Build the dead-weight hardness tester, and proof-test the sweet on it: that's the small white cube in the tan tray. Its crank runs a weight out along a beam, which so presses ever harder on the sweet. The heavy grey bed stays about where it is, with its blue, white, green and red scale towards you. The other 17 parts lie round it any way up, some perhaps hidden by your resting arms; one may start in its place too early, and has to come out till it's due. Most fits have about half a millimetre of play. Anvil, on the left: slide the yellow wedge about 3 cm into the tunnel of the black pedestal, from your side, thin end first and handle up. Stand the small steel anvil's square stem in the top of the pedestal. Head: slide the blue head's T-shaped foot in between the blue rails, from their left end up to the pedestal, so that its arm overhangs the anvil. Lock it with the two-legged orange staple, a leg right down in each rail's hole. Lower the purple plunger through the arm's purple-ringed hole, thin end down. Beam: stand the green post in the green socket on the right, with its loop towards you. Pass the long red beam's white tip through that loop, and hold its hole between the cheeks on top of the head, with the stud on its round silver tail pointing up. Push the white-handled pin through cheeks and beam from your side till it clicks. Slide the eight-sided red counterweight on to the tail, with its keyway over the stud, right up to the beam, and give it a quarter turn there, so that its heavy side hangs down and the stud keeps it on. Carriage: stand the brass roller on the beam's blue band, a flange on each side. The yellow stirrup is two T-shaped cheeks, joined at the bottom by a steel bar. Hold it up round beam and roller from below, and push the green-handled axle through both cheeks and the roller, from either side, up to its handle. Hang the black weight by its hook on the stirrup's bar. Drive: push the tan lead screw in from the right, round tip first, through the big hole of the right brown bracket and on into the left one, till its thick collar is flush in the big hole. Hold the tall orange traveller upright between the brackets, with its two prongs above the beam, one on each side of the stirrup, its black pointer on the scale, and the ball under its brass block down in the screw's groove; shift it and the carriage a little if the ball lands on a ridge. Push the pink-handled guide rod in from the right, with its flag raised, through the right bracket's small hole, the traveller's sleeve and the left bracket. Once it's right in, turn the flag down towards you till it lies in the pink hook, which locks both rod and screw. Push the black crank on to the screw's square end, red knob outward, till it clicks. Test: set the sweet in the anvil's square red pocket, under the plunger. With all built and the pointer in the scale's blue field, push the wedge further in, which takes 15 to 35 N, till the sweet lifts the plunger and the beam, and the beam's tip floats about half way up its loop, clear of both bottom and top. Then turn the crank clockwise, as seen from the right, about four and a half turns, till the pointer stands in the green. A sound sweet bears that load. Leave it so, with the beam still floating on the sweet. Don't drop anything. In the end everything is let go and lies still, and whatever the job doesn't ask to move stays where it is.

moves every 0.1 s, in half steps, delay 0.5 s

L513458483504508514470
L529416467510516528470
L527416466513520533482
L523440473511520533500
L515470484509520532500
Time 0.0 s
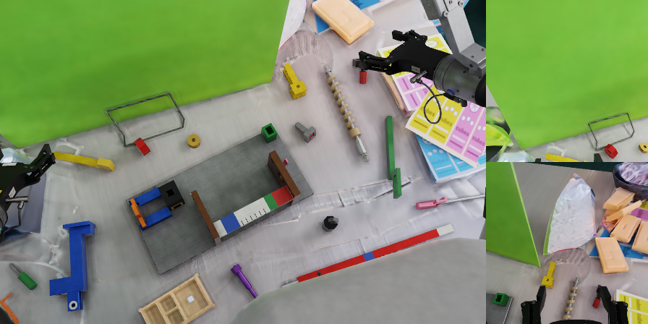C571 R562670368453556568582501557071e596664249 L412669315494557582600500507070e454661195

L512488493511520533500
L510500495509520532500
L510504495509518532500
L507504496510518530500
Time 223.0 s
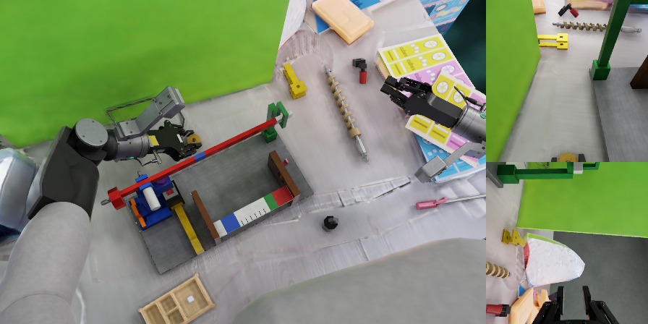C571 R571690360416503554497400501023e634621283 L475728346563570534547501412028e441639255

L496500501
L496500501
hold
hold
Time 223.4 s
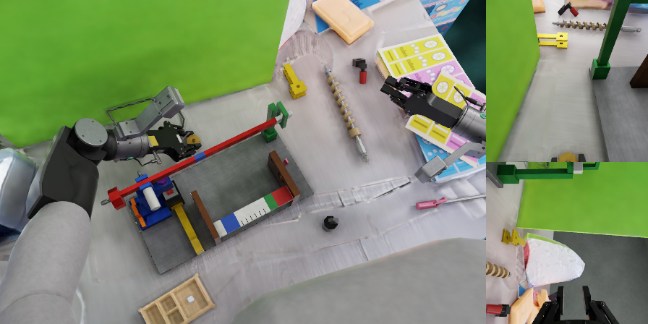C571 R571690360416503554497400501023e634621283 L475729345563570533547500412028e440639254

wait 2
L498476499
L498452499
L503426497504506507490
L506412495507512512490
L510394488510518522490
L511388484510522528490
L515378484512526529490
L513378483512526529490e464452489
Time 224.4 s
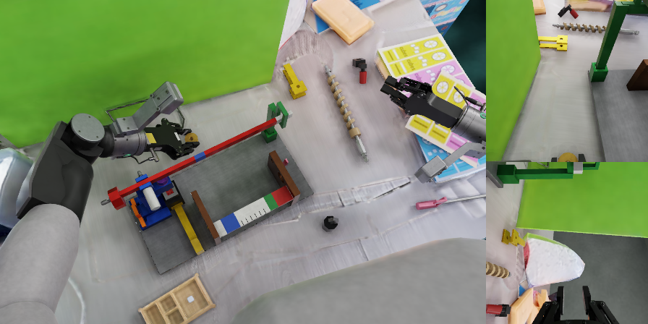C571 R571690360416503554497400501023e634621283 L474722345560573533546501411028e433636251

L513380483512524529490e472454496
L515378486512524529490
L513386485512524531490
L513396483512524531490
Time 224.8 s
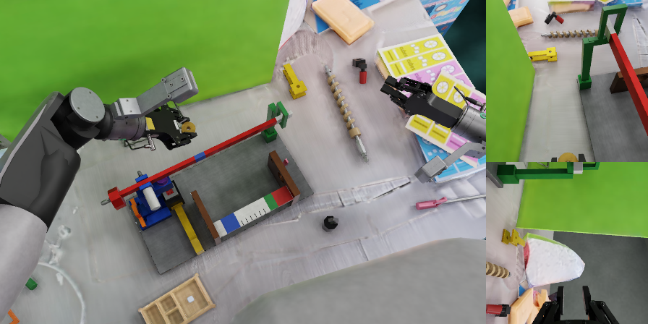C571 R571690360416503554497400501023e634621283 L475700342550581529531514406028e422626246

L515414477512524531490
L516426475512524531490
L517446470510524530490
L518458468510526530490e497434512
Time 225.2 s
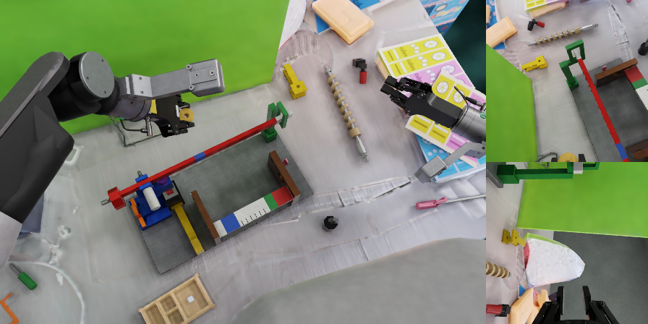C571 R571690360416503554497400501023e634621283 L477677338536589527511525404028e416615246

L522476461510526530490e500432513
L520484462512524531490
L520492460510524530490
L523494459509526532490
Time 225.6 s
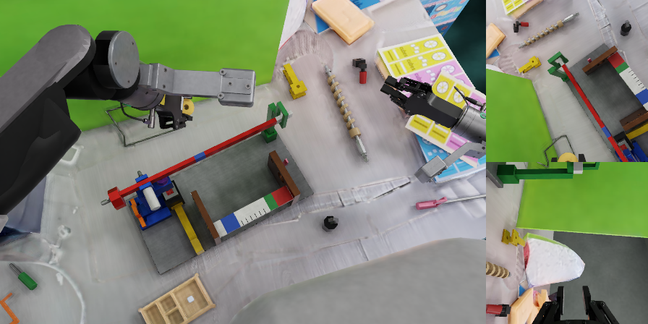C571 R571690360416503554497400501023e634621283 L479663332520594529488532406028e415604249

L520496462509526532490e522432523
L519498464508524529490e528424525
L508496473509524532490
L509500478509526532490
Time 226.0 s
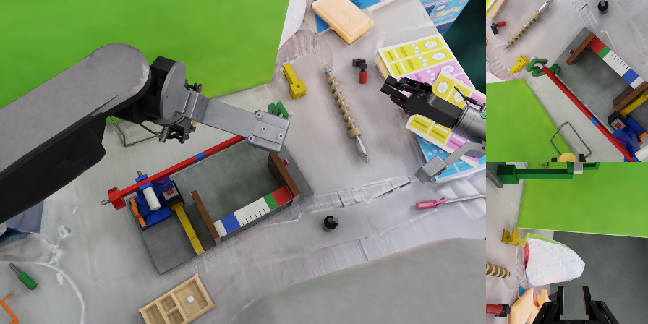C571 R571690360416503554497400501023e634621283 L482659325504594534465533412028e416593252

L508504481509524532490
L505506483509524532490e554432530
L504512487509524532490e562426529
L495512494511524534490
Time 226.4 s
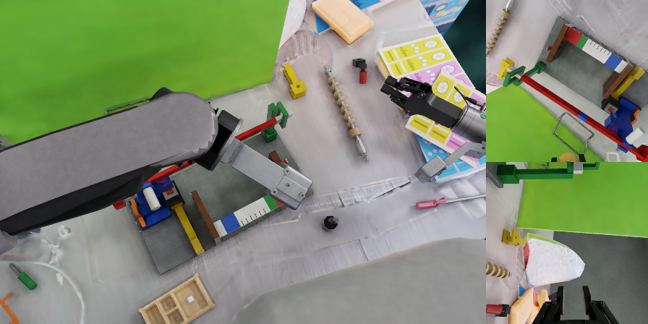C571 R571690360416503554497400501023e634621283 L485659318490591541444528422028e421582256

L493538502507524531490
L489560509506522529490
L490550505503514520490e560486530
L493546504500510513490e553492526
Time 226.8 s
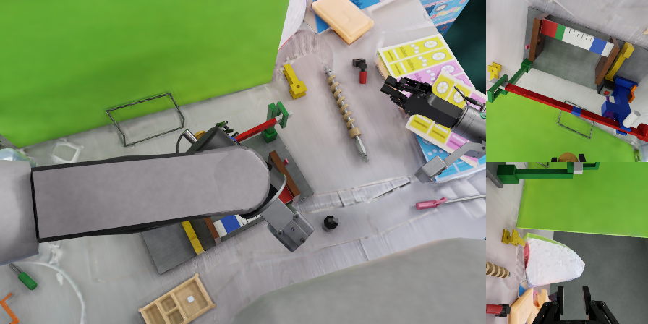C571 R571690360416503554497400501023e634621283 L486660315477584550427519435028e429573263

L491536516504510514490
L491540510503508511490
L496536507502506509490
L497532503500504506490
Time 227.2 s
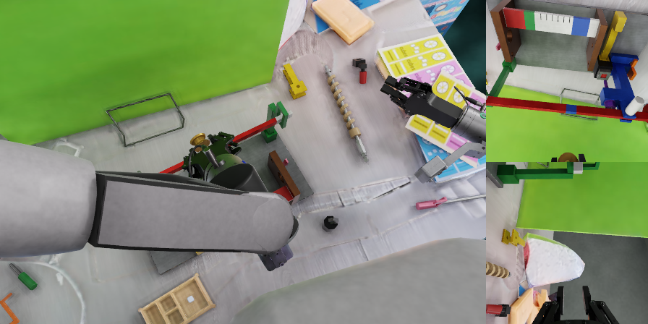C571 R571690360416503554497400501023e634621283 L485669316470577557416507447028e441568269

L499520502
L500516500
L502516501499502502490e494524505
L501518498e494526507
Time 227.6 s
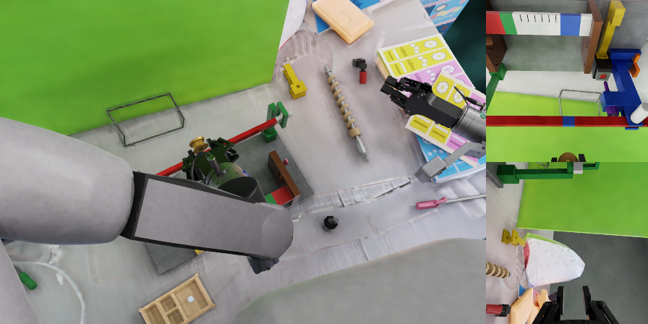C571 R571690360416503554497400501023e634621283 L483676319468572561412502452028e448569273

L501518496
L502516499
L500516500
L502512499
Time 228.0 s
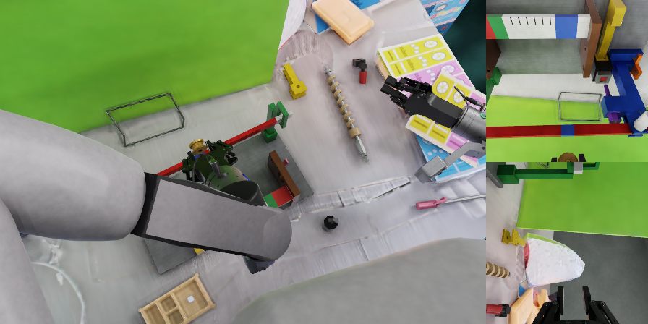C571 R571690360416503554497400501023e634621283 L483679320467571562412500453028e449572275

L502506499
Le496512501
Le494512500
L503502497
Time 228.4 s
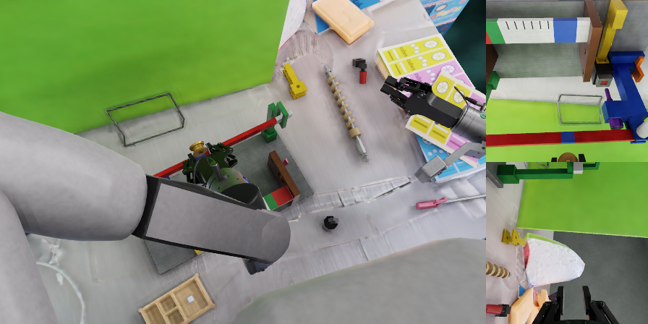C571 R571690360416503554497400501023e634621283 L483682320467571562412500453028e449575275

hold
hold
hold
hold
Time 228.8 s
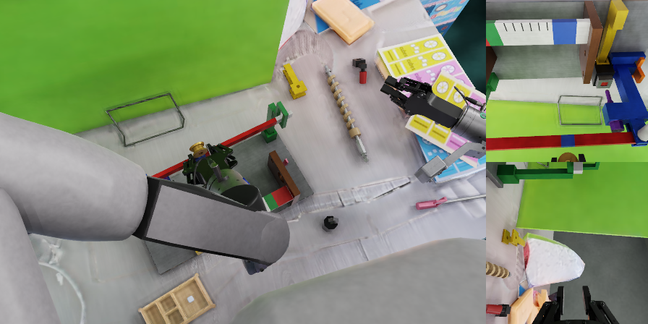C571 R571690360416503554497400501023e634621283 L483682320467571562412499453028e448576276

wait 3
L501506498
L499510496
L499510498
L498510499
L498508501
L498508501
L498508499e494516500
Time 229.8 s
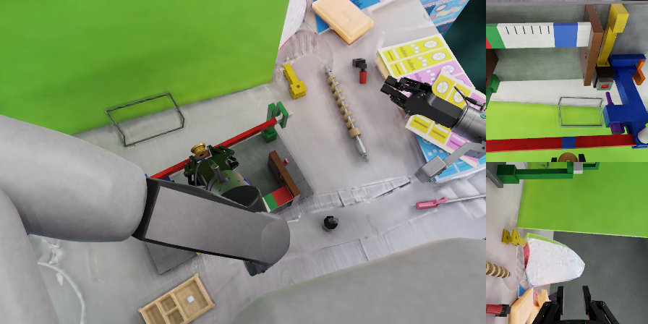C571 R571690360416503554497400501023e634621283 L483683319467572562412500453028e448577276

L498508499e494518500
L499508498
hold
hold
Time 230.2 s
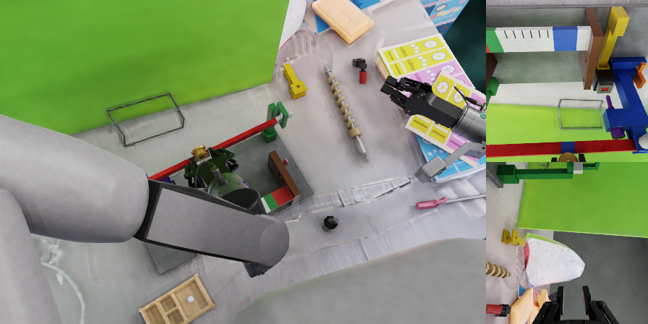C571 R571690360416503554497400501023e634621283 L483685319467572562412500453028e448579276

hold
L501502498500500500514
L499502498500500500509
L499502498500500500507
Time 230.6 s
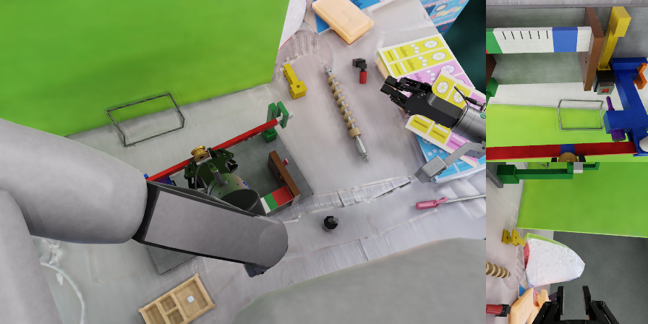C571 R571690360416503554497400501023e634621283 L483685319467571562411500453028e447580276

hold
hold
hold
hold
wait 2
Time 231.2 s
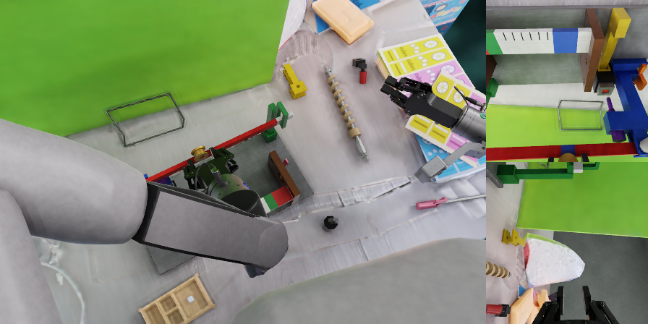C571 R571690360416503554497400501023e634620284 L483686319467571562412500453036e447580276

hold
R518500522501496488507 L508484488
R539502545505494476507 L514470475
R547494558507496475505 L518464474
R522492552509494471500 L507470477497492495500
R501488552510492465500 L495476475495482490500
R486482554510492465500 L483484480492474483500
R480478553510492465500 L474490484489470480500e454490474
R472480546510492465500 L469496485487468480500e453488469
R469480543510492465500 L470490489491470481500
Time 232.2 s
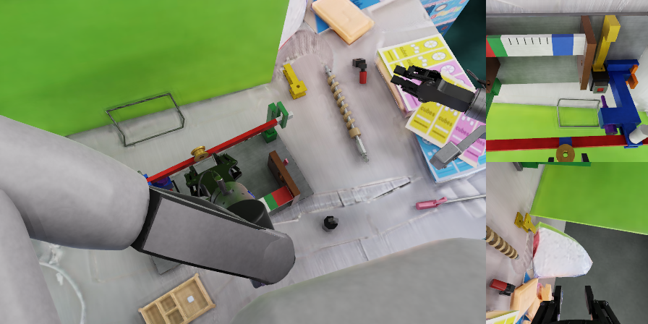C571 R577692368415518549478402498030e634618286 L485681313467573560413500451036e446577275

R458484536510490467500 L470492489492468479500
R453484532510490467500 L471496485490468478500
R441488522508490465500 L471498485490468478500e455498462
R432490517508488467500 L470496487490468478500e459494461
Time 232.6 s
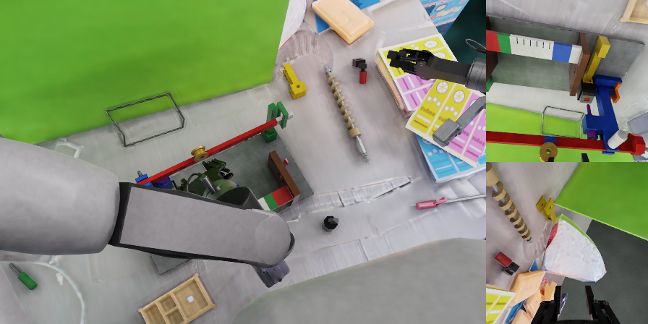C571 R575692377420539546452413491030e634613288 L479679308465581546425506434036e438576270

R426490511510488467500 L465492492493468481500
R424494511510488465500 L467492490494466479500
R421498508508488467500 L469496486494466477500
R423504506508488467500 L469496486496468478500
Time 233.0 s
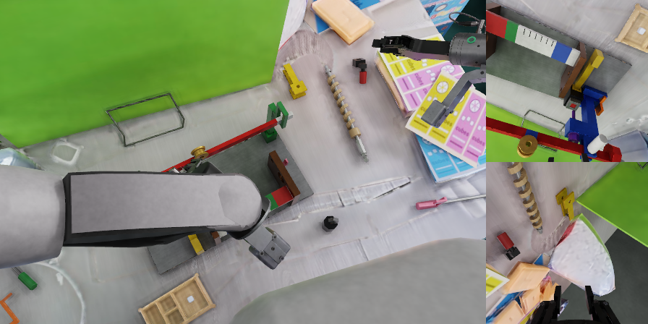C571 R568692383431558544430430484030e633610291 L474679304469590531444510418036e427577262

R427520499508488467500 L469496486496468478500e462508445
R430536496507490469500 L472496488496468478500e466508446
R450528493504492480500 L476496495500480487500
R459534492503492482500 L483496495499484489500
